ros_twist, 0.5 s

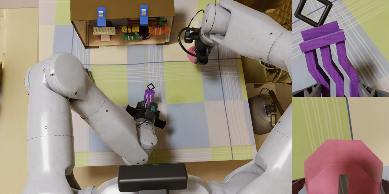R 456 -190 142, 2 8 -100, 98 -18 0, 65. L 291 -5 76, 65 -13 -75, -41 -89 -20, 30. Camera 91 11 1116, 22 -1 -98, -5 -100 0

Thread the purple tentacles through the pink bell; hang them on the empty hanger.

right_twist: {linear: {x: -0.011, y: 0.050, z: 0.030}, angular: {x: 0.02, y: -0.01, z: -0.04}}
right_gripper: {position: 0.055}
left_twist: {linear: {x: 0.036, y: -0.003, z: 0.007}, angular: {x: -0.02, y: -0.24, z: -0.05}}
left_gripper: {position: 0.000}
